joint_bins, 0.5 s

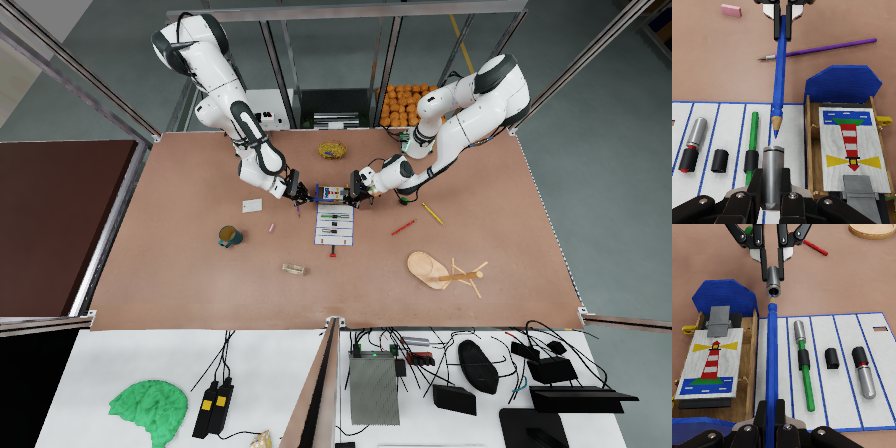R joints 49 10 -10 -137 93 146 -129, 401 -112 130, 4 72 -69, 100 -8 -2, 10. L joints 27 41 -65 -135 14 172 52, 413 67 135, -3 -63 -77, -100 4 0, 17. Camera 859 38 1039, -33 -2 -94, 0 100 -2

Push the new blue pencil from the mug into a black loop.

128 128 128 128 128 128 128 0 128 128 128 128 128 128 128 0
